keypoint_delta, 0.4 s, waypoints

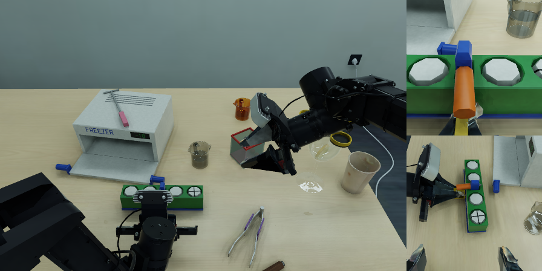R 90 403 416, -83 56 5, 6 0 100, 61. L -100 573 397, -2 35 94, 100 3 1, 8. Camera 605, 0 65 76, 100 0 0

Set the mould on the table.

R500500500500500495500500504 L501511503487489505503491504
